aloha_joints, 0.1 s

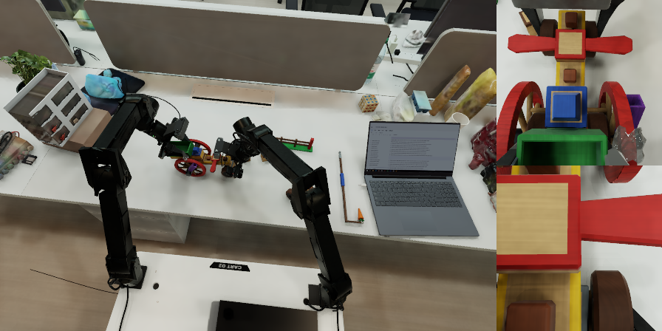R joints 35 136 119 -53 -20 -48, 411 50 43, 5 46 -88, 100 -8 1, 76. L joints 3 127 115 -84 46 100, 418 207 121, -5 -73 -68, -100 7 -1, 52. Camera -101 -41 888, 52 3 -85, 9 -100 2
[0.053, 2.217, 2.016, -1.462, 0.809, 1.747, 0.58, 0.604, 2.366, 2.072, -0.918, -0.341, -0.834, 0.84]

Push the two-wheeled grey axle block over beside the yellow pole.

[0.053, 2.217, 2.016, -1.462, 0.809, 1.747, 0.11, 0.607, 2.367, 2.076, -0.932, -0.348, -0.832, 0.39]
